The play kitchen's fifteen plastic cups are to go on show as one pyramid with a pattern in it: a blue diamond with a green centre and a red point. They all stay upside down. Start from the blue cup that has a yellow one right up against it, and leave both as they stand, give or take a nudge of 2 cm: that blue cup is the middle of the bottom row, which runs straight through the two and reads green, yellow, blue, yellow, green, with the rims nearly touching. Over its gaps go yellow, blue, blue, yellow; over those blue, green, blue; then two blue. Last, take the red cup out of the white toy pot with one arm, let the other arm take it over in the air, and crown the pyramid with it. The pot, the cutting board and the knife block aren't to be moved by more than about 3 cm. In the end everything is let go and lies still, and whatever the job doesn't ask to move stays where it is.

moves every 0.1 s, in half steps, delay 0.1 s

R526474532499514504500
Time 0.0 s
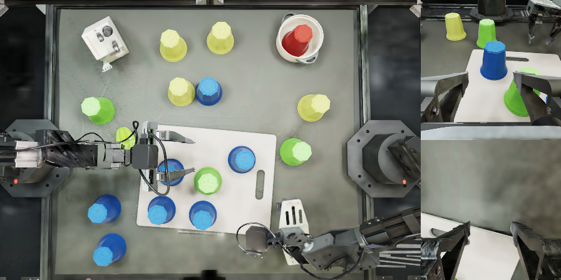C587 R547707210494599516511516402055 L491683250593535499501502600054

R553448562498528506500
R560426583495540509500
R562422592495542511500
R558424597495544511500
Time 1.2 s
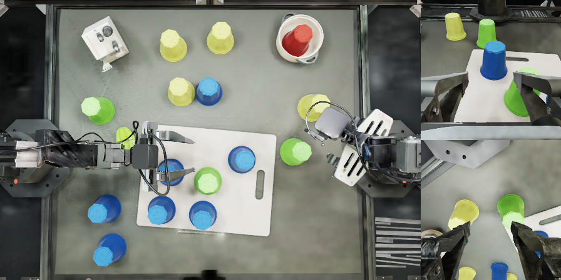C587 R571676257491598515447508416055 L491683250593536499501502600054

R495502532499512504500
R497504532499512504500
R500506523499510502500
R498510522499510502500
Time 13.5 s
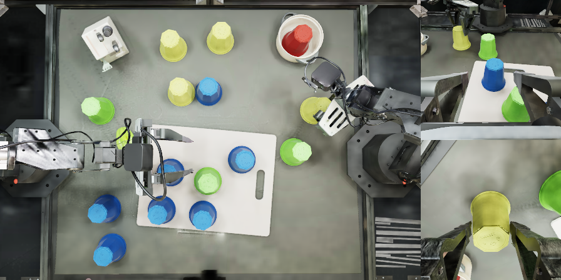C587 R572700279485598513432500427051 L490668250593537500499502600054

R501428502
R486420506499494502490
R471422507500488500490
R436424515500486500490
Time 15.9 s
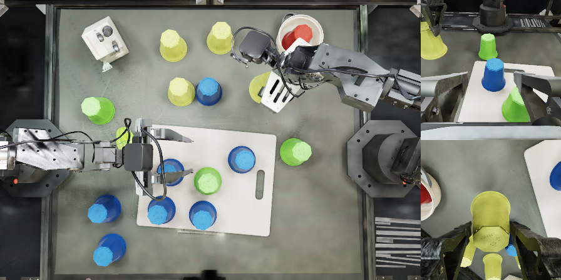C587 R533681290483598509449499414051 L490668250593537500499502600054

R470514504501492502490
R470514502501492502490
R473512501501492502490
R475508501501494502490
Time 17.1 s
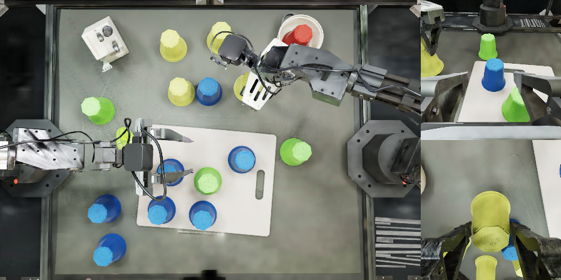C587 R525689293483598509453500412051 L490668250593537500499502600054

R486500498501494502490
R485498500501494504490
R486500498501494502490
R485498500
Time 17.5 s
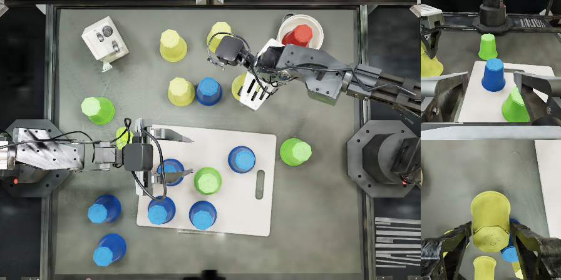C587 R524690293483598508455500411051 L490668250593537500499502600054

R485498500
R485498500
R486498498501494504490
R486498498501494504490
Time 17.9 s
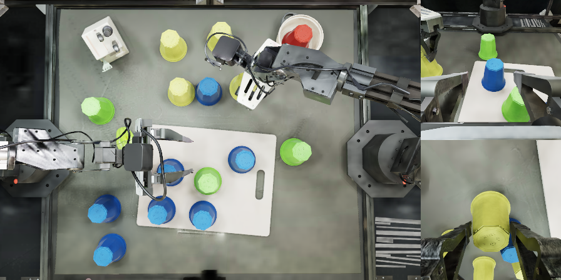C587 R522691293483598508455500411051 L490668250593537500499502600054

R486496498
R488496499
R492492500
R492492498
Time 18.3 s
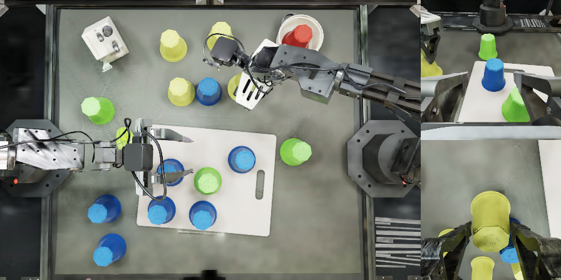C587 R522692293483598508456499410051 L490668250593537500499502600054

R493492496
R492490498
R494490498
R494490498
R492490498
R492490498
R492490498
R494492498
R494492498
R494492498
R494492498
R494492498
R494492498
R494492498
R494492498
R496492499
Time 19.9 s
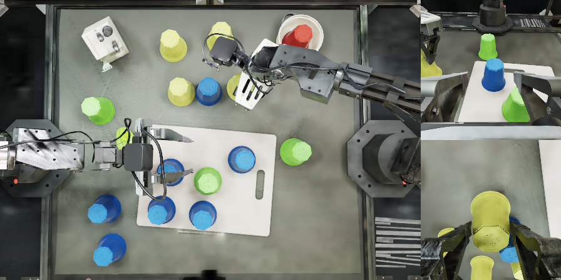C587 R521692293482598508456499410051 L490668250593537500499502600054

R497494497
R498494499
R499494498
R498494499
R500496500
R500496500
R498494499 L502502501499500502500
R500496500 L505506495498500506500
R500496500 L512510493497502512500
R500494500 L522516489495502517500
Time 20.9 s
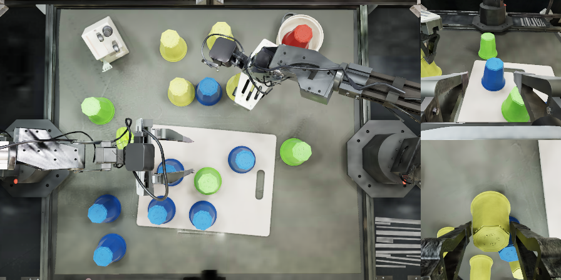C587 R521692293482598508457499410051 L491669249592540499499503600054

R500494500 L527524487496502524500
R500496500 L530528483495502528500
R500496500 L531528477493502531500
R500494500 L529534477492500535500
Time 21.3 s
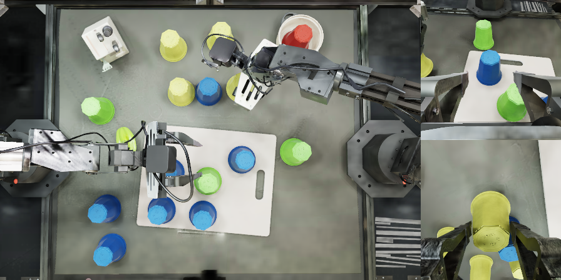C587 R521692293482598508457499410051 L496674247584554497500506600054

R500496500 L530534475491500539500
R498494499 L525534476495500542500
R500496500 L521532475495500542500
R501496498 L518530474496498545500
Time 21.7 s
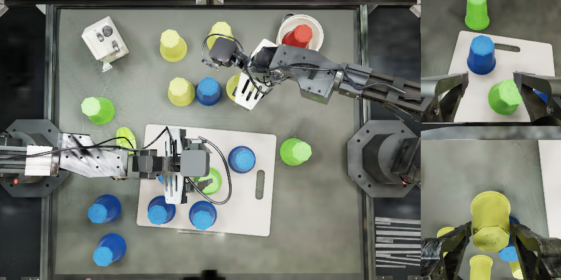C587 R521692293482598508457499410051 L501680243568573494497510599054

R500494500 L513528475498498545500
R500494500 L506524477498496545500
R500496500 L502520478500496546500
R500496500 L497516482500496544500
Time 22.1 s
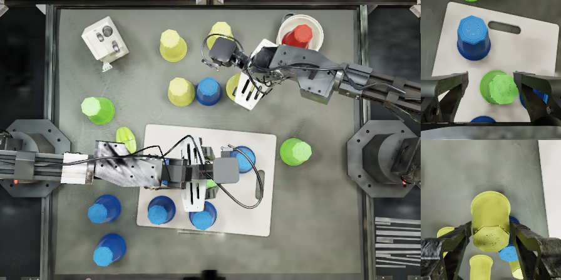C587 R521692293482598508457499410051 L503686239545589494492511599054

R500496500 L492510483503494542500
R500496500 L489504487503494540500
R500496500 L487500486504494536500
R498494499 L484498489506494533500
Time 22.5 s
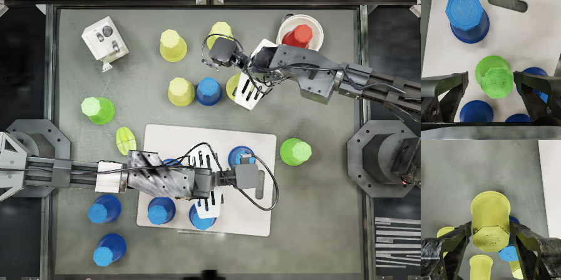C587 R521692293482598508457499410051 L502690236520598497486506599054

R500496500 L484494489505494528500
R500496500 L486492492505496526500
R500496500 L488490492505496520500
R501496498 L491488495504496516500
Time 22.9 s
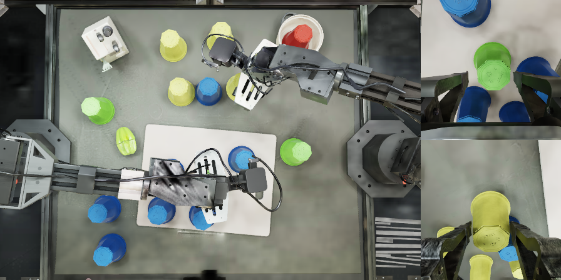C587 R521692293482598508457499410051 L499691234503600500482501598054

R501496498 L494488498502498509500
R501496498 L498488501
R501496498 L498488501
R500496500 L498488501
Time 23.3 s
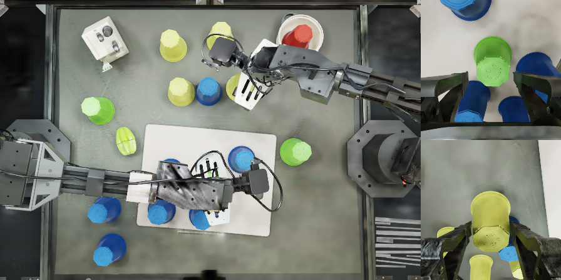C587 R521692293482598508457499410051 L499691234499600500482499598054

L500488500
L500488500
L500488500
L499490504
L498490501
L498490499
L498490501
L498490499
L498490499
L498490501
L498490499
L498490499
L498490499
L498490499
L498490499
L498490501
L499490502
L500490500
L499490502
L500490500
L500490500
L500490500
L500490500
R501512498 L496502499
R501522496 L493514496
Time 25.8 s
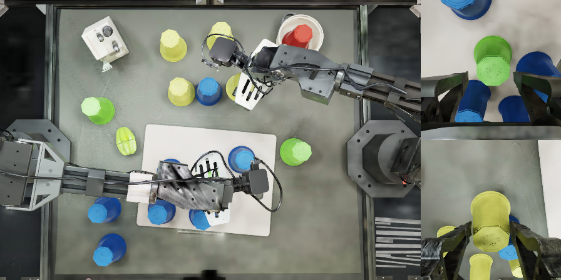C587 R520691293481598508457499410051 L498691234499600500481499598054

R503524497 L492512498
R508534494 L493514496500502500500
R508544492501500496490 L494520498
R508540492 L494514498
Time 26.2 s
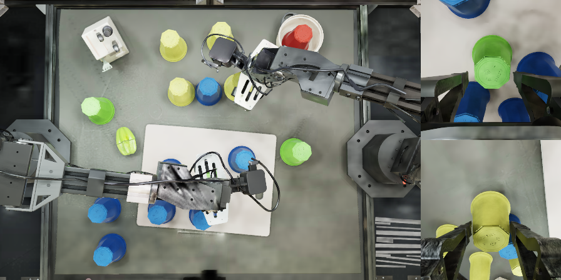C587 R520693293479597510457499410051 L498694233499600500481499598054

R509544490 L494522498
R509548490498500493490 L496528499
R511542491498500493490 L498524499
R510538492497500495490 L496522501
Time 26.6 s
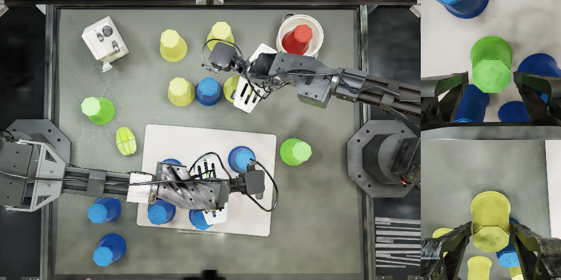C587 R520697293479597510458500409051 L498696233500600500482500598054

R510536492 L494524500
R510536492498502493490 L494526500
R510534494498500493490 L496522501
R510528494498500493490 L496518501
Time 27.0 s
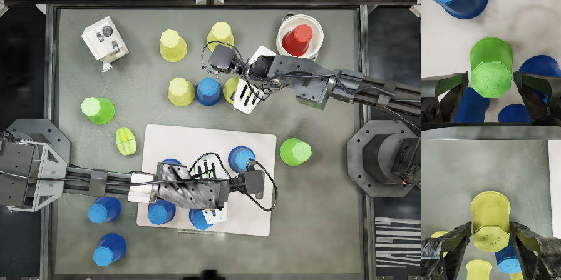C587 R520699293479597510458500409051 L498698233500600500482500598054

R510522492 L494514500
R510520492497500495514 L494514500499502502482
R510520494 L496512501499500502482
R510520494 L496510501499500502487
